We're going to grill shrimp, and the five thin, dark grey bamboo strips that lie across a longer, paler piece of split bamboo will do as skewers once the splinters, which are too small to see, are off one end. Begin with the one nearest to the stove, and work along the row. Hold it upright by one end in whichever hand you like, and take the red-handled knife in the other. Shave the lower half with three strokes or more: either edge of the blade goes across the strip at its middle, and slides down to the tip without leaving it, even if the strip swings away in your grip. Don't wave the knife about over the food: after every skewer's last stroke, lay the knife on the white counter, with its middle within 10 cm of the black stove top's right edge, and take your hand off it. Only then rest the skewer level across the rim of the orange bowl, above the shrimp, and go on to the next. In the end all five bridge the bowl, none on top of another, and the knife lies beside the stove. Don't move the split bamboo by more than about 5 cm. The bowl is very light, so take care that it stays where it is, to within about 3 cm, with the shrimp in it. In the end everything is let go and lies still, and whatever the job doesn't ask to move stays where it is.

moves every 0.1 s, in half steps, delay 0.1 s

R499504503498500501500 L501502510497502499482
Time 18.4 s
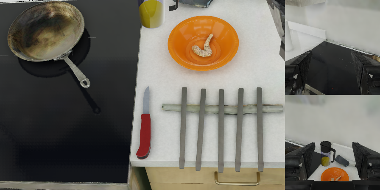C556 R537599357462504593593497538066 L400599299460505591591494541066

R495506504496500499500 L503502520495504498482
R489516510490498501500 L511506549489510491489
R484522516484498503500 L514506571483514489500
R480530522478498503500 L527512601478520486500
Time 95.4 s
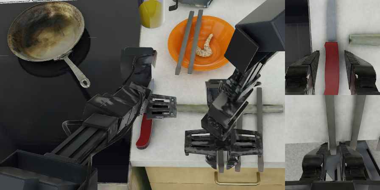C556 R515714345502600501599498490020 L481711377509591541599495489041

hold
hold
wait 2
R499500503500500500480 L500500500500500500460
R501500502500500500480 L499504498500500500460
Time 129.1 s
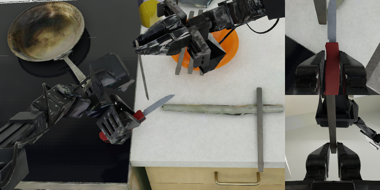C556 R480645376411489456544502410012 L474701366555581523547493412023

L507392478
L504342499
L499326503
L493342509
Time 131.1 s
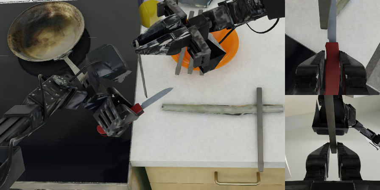C556 R480645376411490456544502410012 L473698370555580522546493411023

L516516442
L513454447
L514390474
L506340498
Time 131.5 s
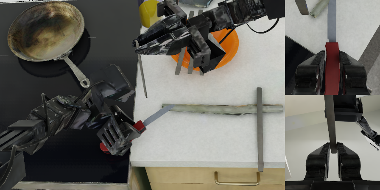C556 R480645376411490456544502410012 L475699362555581522547492412023

L497328503
L490342508
L488362513
L484412527503504503490
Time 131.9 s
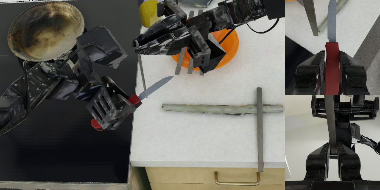C556 R480645376411490456544502410012 L475675363555580522548491413023

L478446541505502502490
L478480533
L479512518
L479540512
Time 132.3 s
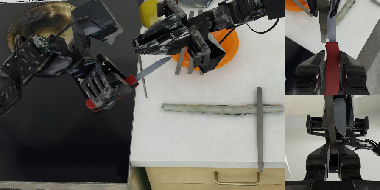C556 R480645376411489456544502410012 L475667367555580522545493411023

L477560514
L477572514
L479576514
L477578514
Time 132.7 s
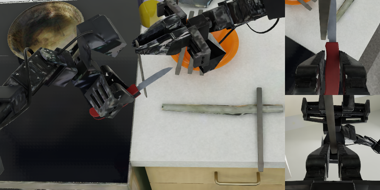C556 R480645376411490456544502410012 L474679368555581522545493411023

L478576516
L480572515
L481568513
L481564513
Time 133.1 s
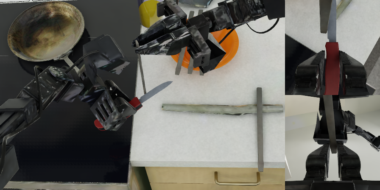C556 R480645376411490456544502410012 L473691369555580522546493411023

L481560513
L500536477
L517516439
L516454444
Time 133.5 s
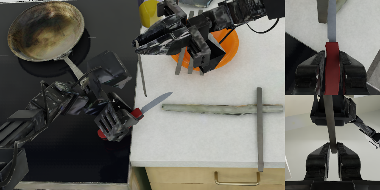C556 R480645376411489456544502410012 L473702367555581522547493412023

L515388471
L506340498
L497328503
L494344500
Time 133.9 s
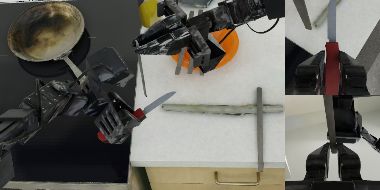C556 R480645376411489456544502410012 L475686363555580523548492413023

L494364496
L496414495
L497452499
L499476503
